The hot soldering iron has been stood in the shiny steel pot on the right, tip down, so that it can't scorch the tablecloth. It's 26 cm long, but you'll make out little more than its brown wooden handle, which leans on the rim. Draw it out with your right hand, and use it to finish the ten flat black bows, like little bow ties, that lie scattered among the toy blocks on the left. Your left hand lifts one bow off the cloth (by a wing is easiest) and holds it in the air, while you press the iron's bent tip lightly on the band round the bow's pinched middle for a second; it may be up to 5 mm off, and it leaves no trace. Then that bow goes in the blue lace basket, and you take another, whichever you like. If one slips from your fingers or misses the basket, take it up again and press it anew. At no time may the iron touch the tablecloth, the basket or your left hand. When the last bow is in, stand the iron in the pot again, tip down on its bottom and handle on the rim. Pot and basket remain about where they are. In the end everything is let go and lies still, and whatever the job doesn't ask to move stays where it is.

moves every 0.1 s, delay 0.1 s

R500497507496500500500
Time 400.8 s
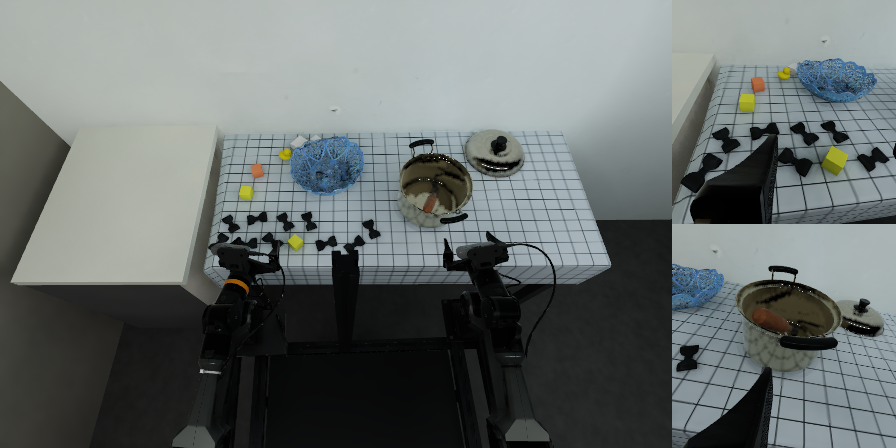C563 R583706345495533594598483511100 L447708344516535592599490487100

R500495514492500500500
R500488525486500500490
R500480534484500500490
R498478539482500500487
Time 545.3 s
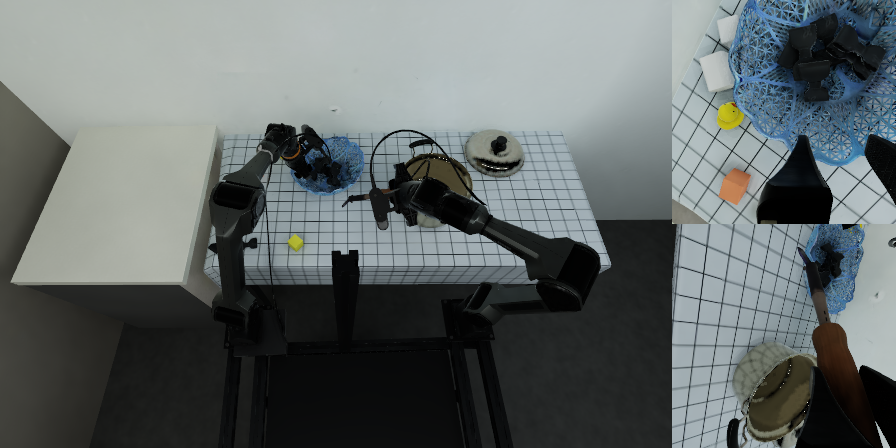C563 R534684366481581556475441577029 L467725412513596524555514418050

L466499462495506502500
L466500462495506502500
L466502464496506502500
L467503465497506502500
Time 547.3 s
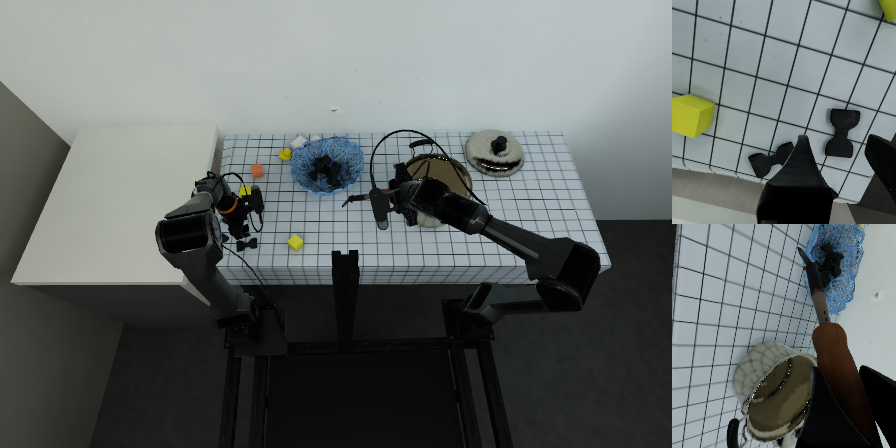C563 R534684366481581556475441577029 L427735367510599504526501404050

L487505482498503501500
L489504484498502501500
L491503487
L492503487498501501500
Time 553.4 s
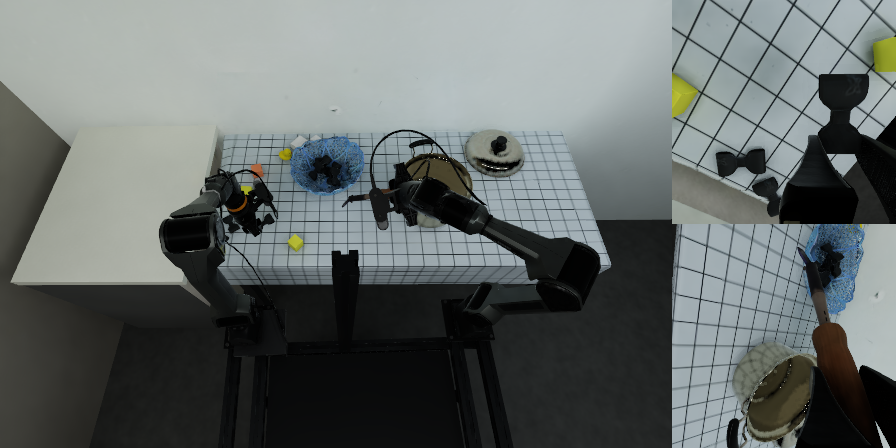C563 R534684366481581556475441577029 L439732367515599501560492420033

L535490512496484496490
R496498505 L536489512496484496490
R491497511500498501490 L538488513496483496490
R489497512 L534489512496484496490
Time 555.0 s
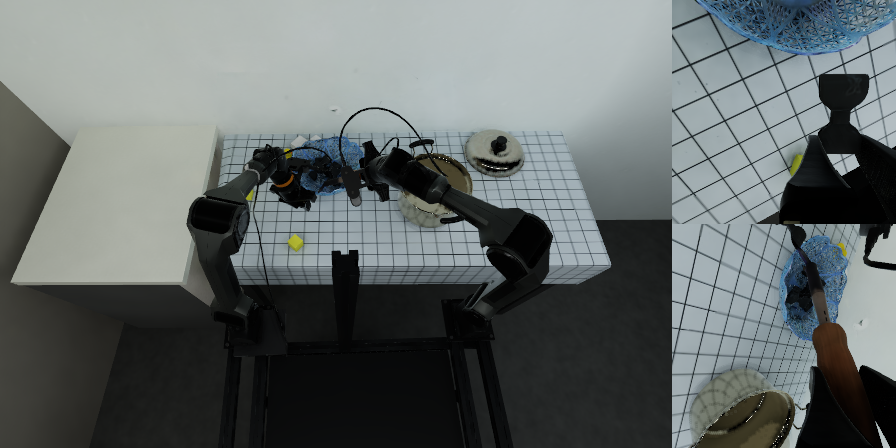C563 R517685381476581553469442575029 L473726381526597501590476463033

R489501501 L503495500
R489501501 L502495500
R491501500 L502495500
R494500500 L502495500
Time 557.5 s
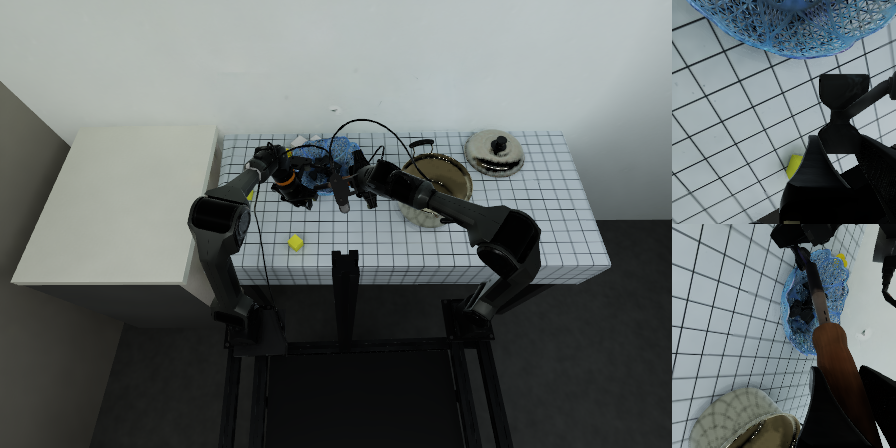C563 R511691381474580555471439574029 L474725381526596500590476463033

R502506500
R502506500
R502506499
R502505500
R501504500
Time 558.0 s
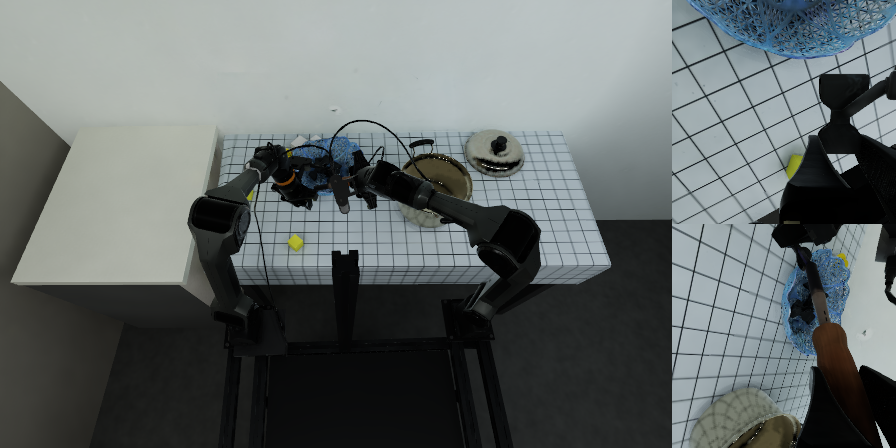C563 R511691381474580555471440574029 L474725381526596500590476463033

R501504500
R501504500
R501503500
R501503499
R501503499
R501503499
R501503500
R501502500
R501502500
R501502499
R501502499
R501502500
R501502500
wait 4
R505491500
R509481500
R520477493500501499490
R530473486
R534473483501503501490
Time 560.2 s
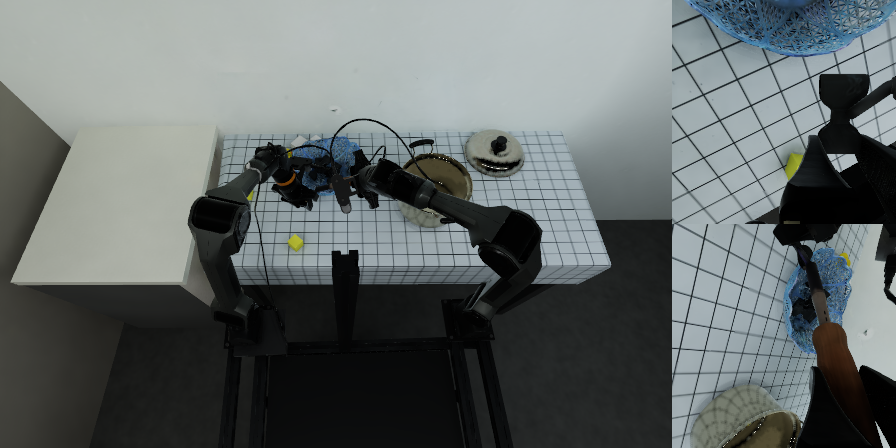C563 R515690379476581553469442575029 L474725380526596500590475463033

R533477476501504502490
R526478471502504504490
R525480467503505505490
R525481465503505505490 L505501510503499501490
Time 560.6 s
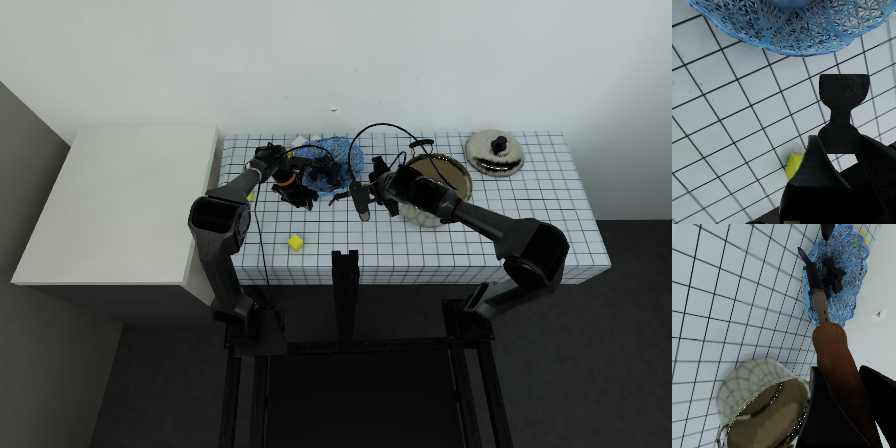C563 R525688371481583552469444577029 L474725380526596500590475463033

R525482465503505505490 L510501520505500502490
R517483476503504505490 L510502519505500502490
R511484485503503505490 L514506524506500504490
R507484490503502505490 L517508529507500505490
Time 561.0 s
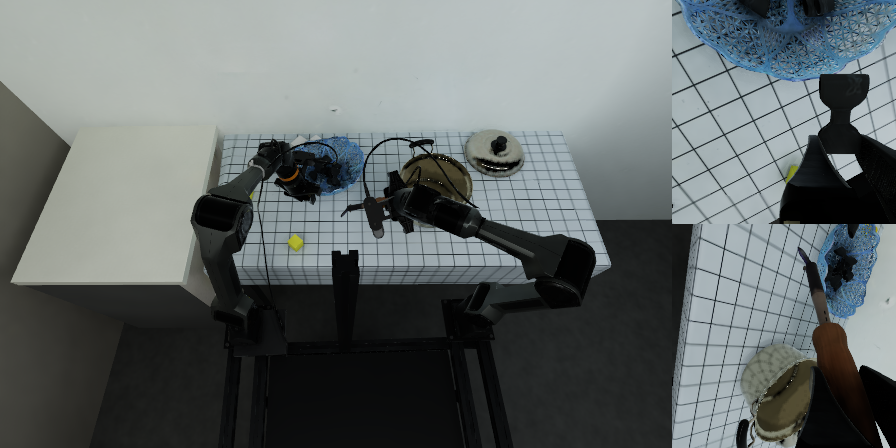C563 R533687361484583553472444578029 L477724386525597506590479462033

R506485490503502505490 L520508534508501506490
R504485493503502505490 L521510537510501507490
R502485497503502506490 L521512538510501507490
R500485500503501506490 L520513536510500507490
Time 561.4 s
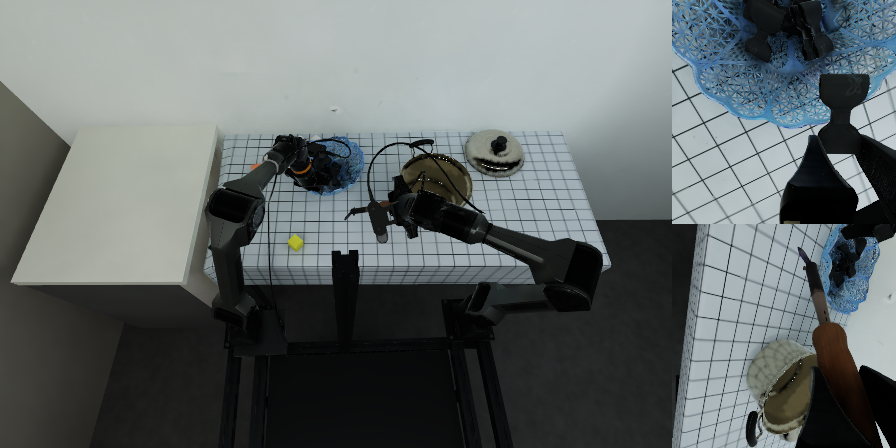C563 R535686358485583554472444578029 L483725397520597514591487460033

R499486500503501506490 L518517534510500506490
R498486501503501505490 L517520530509500505490
R498486501503501505490 L515521527508501505490
R498487501503500505490 L510516518505501504490
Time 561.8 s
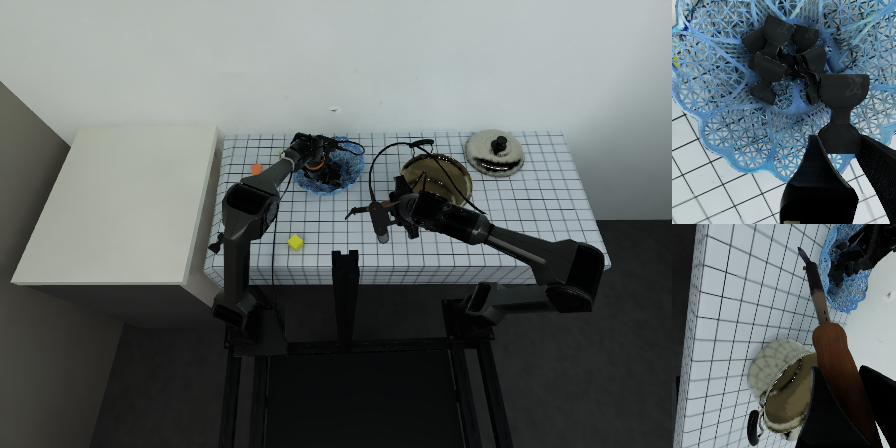C563 R535686358484582554474443578029 L489730407514596524591497459033

R498490501502500504490 L508515514504501503490
R498493501 L507514512504501503490
R497497501 L508515512504501502490
R498499501 L507514510503501502490
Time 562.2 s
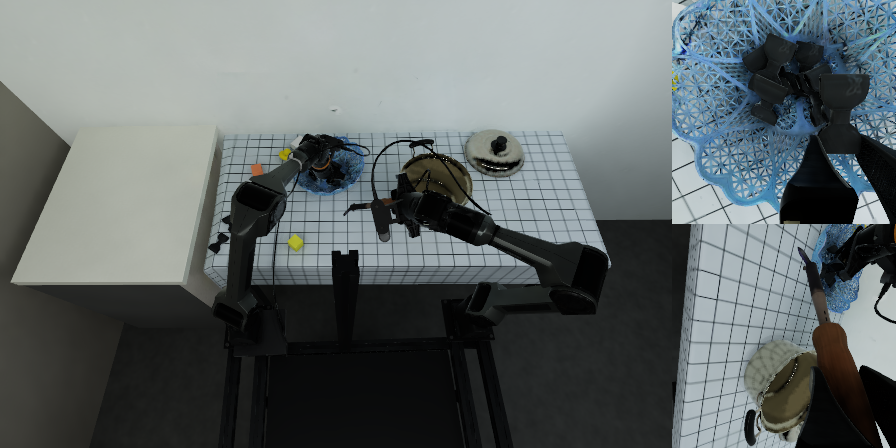C563 R535683358482581556476441577029 L491734412512595528591501458033

L506512508503500502490
L505511505
L504512504
L504513504
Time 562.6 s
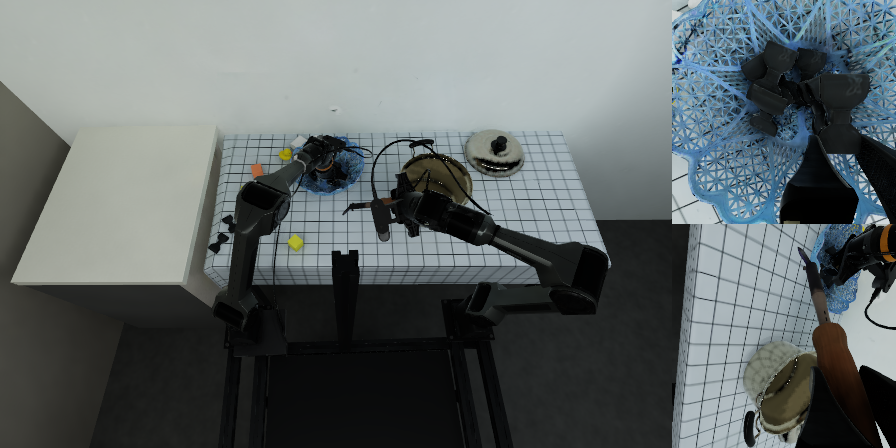C563 R535683358481581556476441577029 L492737414510595531591504459033

L504513504
L504510503500501500518
L503507502500501500518
L503505501500501500516
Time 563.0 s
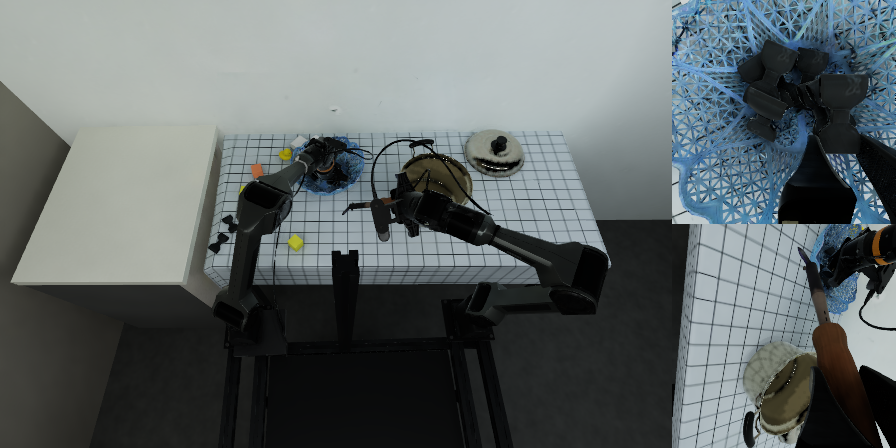C563 R535683358481580556476441577029 L492739415510595531591504459048

L502505501
L502505500
L502504500
L501503500
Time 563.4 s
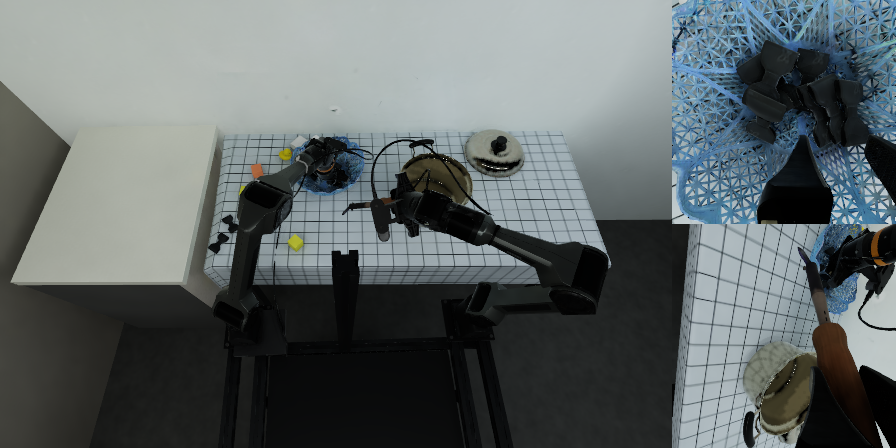C563 R535683358481580556476441577029 L492739415510595531591504459050

hold
hold
hold
hold
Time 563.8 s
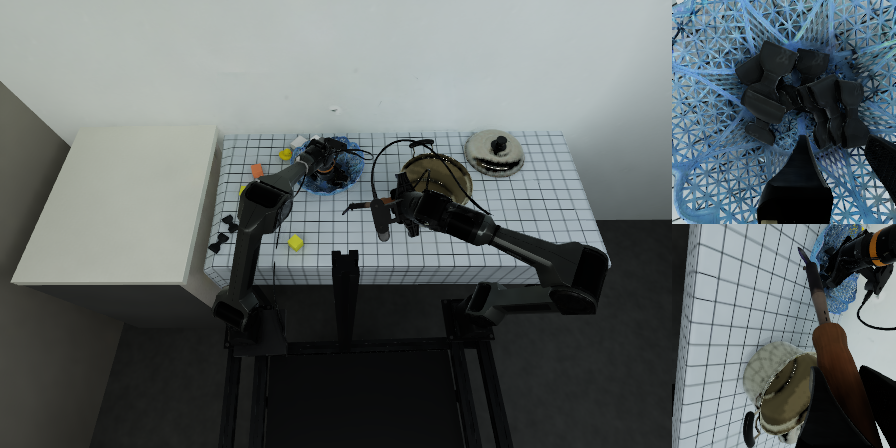C563 R535683358481580556476441577029 L493740415510595531591504458050

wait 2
L494491496
L489481492
L476470484499501501500
L464460478498501501500
L457468474497500501500
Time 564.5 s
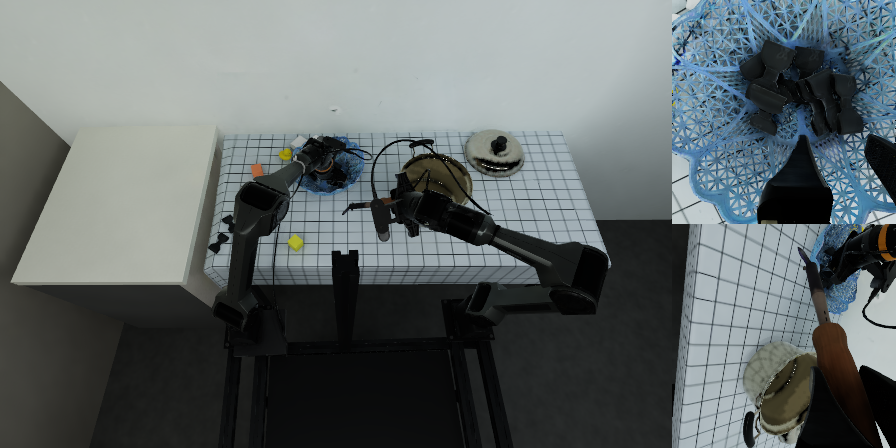C563 R535683358481580556476441577029 L490734412511595531590505456050

L454479473497499501500
L457488473496499501500
L459494474497500500500
L460496475
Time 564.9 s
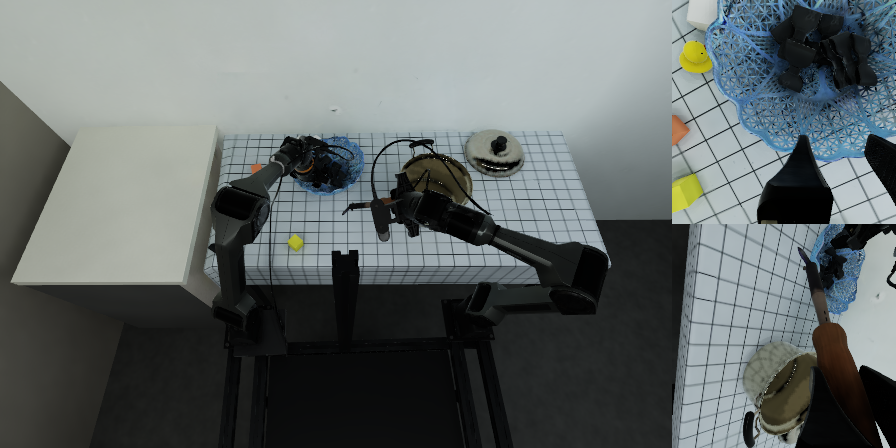C563 R535683358481580556476441577029 L475727403509596527589504455050

L460498476499500499500
L460499476499500500500
L460500476
L460500476499500500500
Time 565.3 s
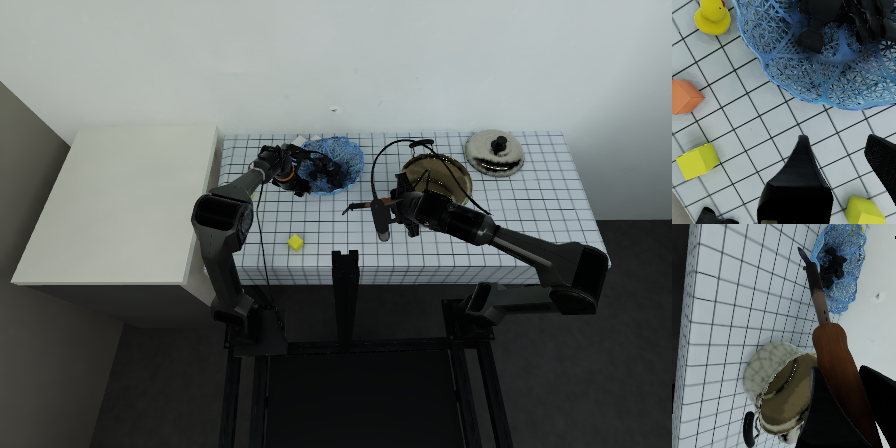C563 R535683358481580556476441577029 L464727396510596526589503454050

L460501476
L460502476499500500500
L461503475499500500500
L462504475498500500500
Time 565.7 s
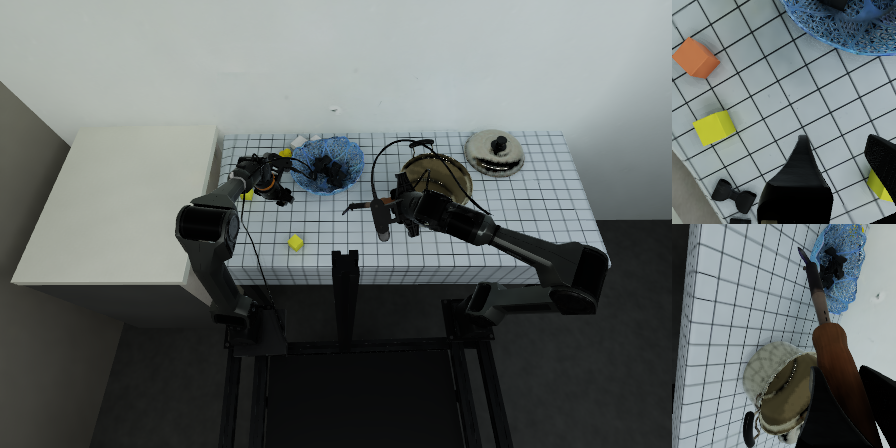C563 R535683358481580556476441577029 L452727388510596524588503453050

L462505475
L462506475
L462506474499500499500
L462507474
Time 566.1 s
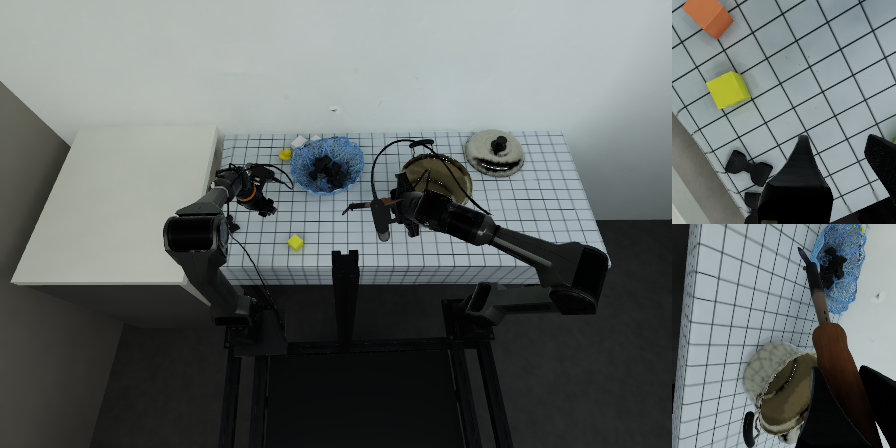C563 R535683358481580556476441577029 L440729380510597522588502452050

L463507474499501500500
L463507474499500500500
L463507474498500500500
L463507474
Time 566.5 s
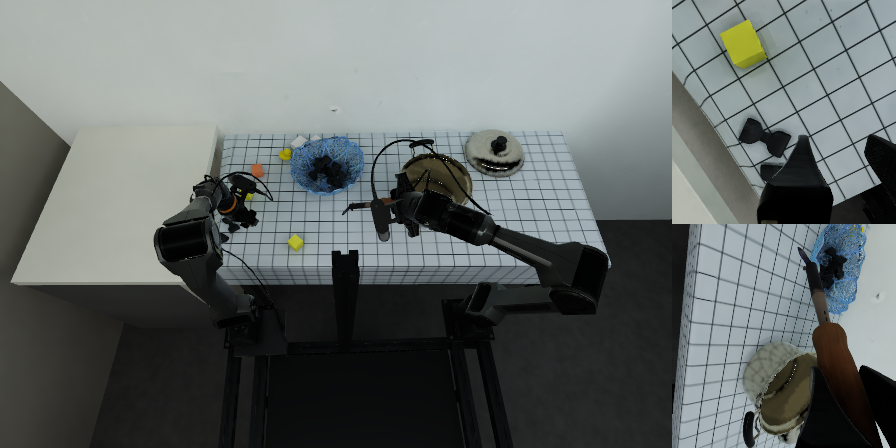C563 R535683358481580556476441577029 L426732372511597521587501451050

L464507474498500500500
L465508473
L468507474498501499500
L479506479
